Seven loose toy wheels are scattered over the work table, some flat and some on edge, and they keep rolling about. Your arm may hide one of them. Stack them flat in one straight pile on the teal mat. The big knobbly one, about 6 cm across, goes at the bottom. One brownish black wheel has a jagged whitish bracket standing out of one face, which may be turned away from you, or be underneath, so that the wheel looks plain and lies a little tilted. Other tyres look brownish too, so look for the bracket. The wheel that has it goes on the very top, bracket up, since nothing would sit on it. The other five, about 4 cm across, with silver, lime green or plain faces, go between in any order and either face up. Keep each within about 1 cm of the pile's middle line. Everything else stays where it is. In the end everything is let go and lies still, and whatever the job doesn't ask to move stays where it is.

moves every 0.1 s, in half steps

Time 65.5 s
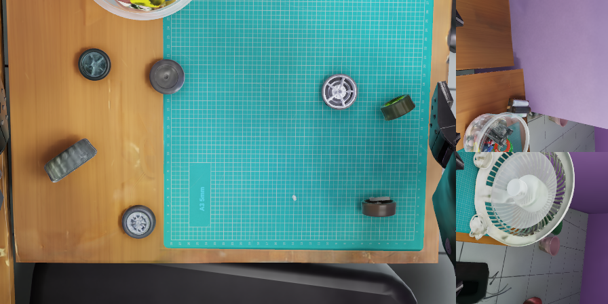C597 R560630257489557581599497516105e576597131 L444634258511559580599501486105e430598131

R486510496492496497460 L503502496499506508472
R475522493484494496460 L505504491498512514472
R459530491477488493460 L512506485497520524478
R453538490471486490478e520496561 L515508482496524528494e436482510
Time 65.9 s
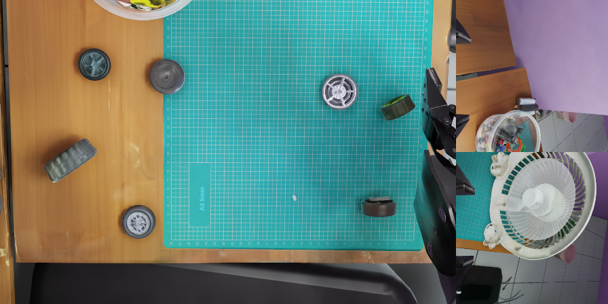C597 R556635255487566574598496520066e576597134 L444635256510561579597511479077e425597132

R451542491469484490492e519494571 L519510480494526529500e433478515
R454544494471484488500 L517508482496526530500
R454548494471484488500 L518506484496528530500
R455550492469484490500 L518508482496528530500
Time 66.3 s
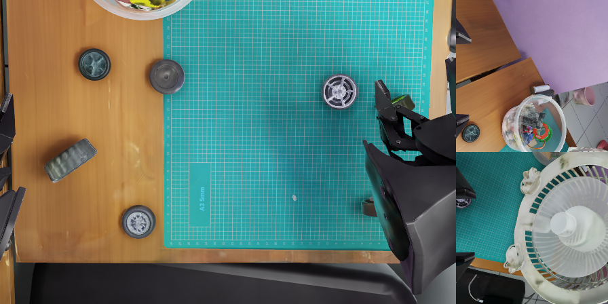C597 R546647252487583553595495532058e578596150 L447637252511566574586532459077e412592136

R456552494469484490500 L516506484496526530500
R460552497469486490500 L519510480496526530500
R464556495469486490500e493474586 L518510482496526530500
R468558496469484490500e494468588 L518510482496526530500
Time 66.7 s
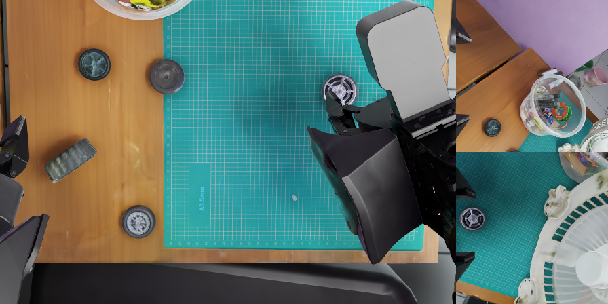C597 R537658249487594532590498543058e574593165 L450639248509570570569547444077e404588142

R486562498469484488500 L516508484496526530500
R490564499469486488500 L517510482496528530500
R492536503481492491500 L517510482496528532500
R497508506495496495500 L515512482496526532500
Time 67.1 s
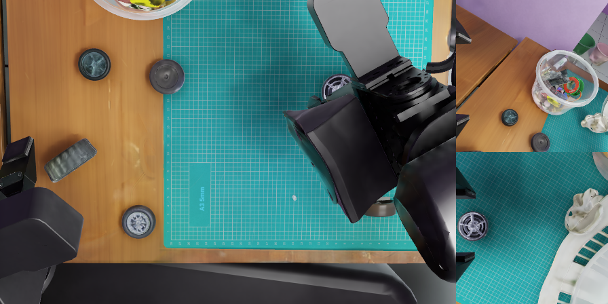C597 R535668249491598515587500550058e571587178 L452641245506574567546558432077e399583151

R499498504e513490512 L516512484496526530500
Re515490510 L515512482494526529500
R510500503 L512512483494526531500
R506500503 L510512483496526532500
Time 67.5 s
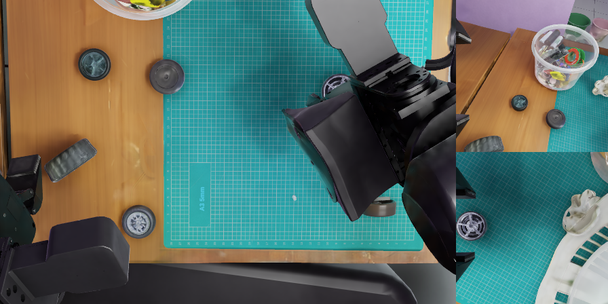C597 R535668249491598515587500550058e573586179 L455643242502577564523562425077e398579160

L510514483496526530500
L508516483496526532500
Re515490510 L508516485496526532500
Re517488510 L512516483496528532500e516486547
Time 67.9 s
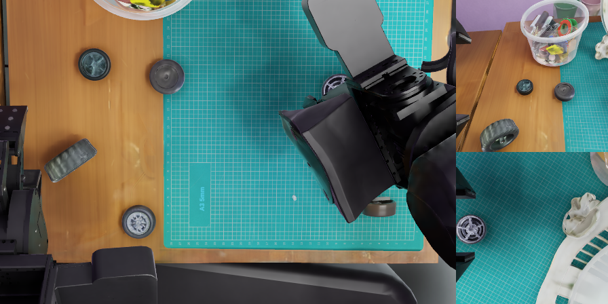C597 R535668249491598515587500550058e574585180 L457646238496579562493561421077e399574172

R510500503 L510516485496526532500e520486545
L508518483496526532500
L508516487496526530500
L508516487496526532500
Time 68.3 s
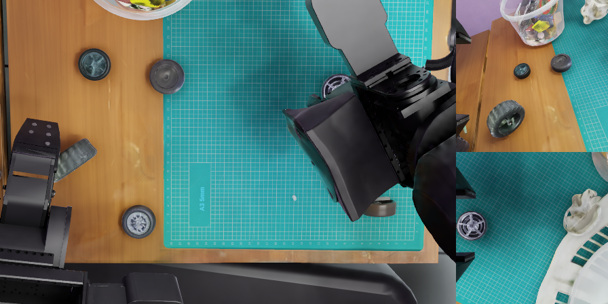C597 R535668249491598515587500550058e574584180 L459649235491579560469555423077e403571180

Re517488512 L506516489498526532500
Re519486513 L505516491498526532500e533490539
R508500503 L503518490496526532500e532494531
L506522489496526532500
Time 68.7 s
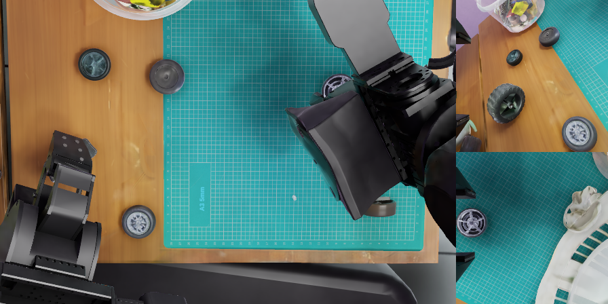C597 R536668250492598516587499550058e576583182 L461653233485578560445544429077e411569189

R494500497 L503518492498524528500
R494500497 L501514496499520524500
Re515486512 L498512498497516522500
Re517484512 L502510498497516520500e508506499
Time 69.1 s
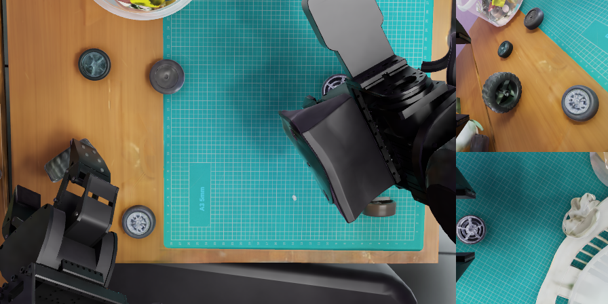C597 R535668249491598515587500550058e577582183 L462656231480576561427530438077e418567195

R510500503 L502510498499518520500e501512492
L497518496497514520500
L499512496498510512500
L502502500499504504500
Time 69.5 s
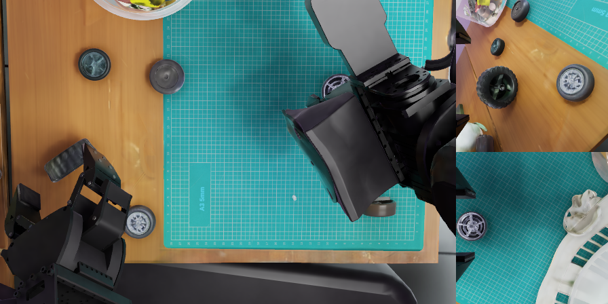C597 R535668249491598515586500550058e578581183 L462658230477575562419521445077e420568195

hold
Le495504495
Le495504495
hold
